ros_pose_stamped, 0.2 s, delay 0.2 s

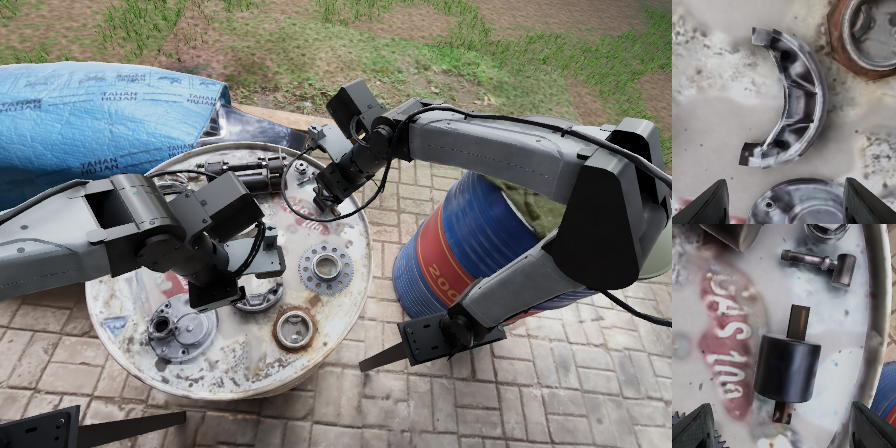R 318 -202 104, 30 22 -93, 55 -83 -2, 63. L 151 12 108, 1 -20 -98, -100 -4 0, 55. Camera -30 -51 613, 44 -23 -87, -25 -96 12
right_pose: {position: {x: 0.3180, y: -0.2015, z: 0.1039}, orientation: {x: -0.941, y: -0.280, z: -0.178, w: 0.066}}
right_gripper: {position: 0.0628}
left_pose: {position: {x: 0.1514, y: 0.0117, z: 0.1078}, orientation: {x: 0.718, y: -0.688, z: 0.074, w: 0.071}}
left_gripper: {position: 0.0545}

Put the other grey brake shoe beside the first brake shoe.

right_pose: {position: {x: 0.3032, y: -0.2087, z: 0.1055}, orientation: {x: -0.954, y: -0.220, z: -0.197, w: 0.045}}
right_gripper: {position: 0.0629}
left_pose: {position: {x: 0.1422, y: 0.0090, z: 0.1007}, orientation: {x: 0.711, y: -0.696, z: 0.070, w: 0.069}}
left_gripper: {position: 0.0552}
